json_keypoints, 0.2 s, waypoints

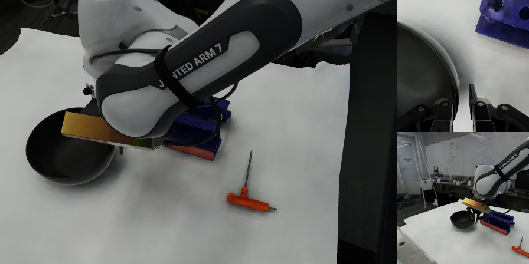R 683 122 57, 15 5 -99, -93 -34 -16, 18. Camera 372 440 622, 25 -57 -78, -92 -39 0
{"arm": {"points": [665.3, 115.3, 175.2, 700.6, 128.0, 59.7, 665.7, 115.3, 53.8]}}

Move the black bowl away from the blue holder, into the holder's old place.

{"arm": {"points": [672.4, 117.3, 170.0, 699.6, 126.7, 53.1, 680.8, 119.7, 49.9]}}
